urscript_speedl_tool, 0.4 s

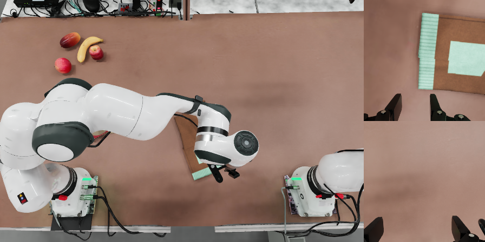R 591 539 619, 1 100 -7, 100 -2 -8, 90. L 160 923 153, 0 100 0, -44 0 90, 40. Camera 1036, -2 93 36, 100 2 0

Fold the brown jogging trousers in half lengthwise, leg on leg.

speedl(in_tool([0.000, 0.000, 0.000, 0.00, 0.00, 0.00]), a=5) # right
rq_move(0) # right
speedl(in_tool([-0.002, 0.005, 0.103, 0.02, 0.01, -0.02]), a=5) # left
rq_move(140) # left
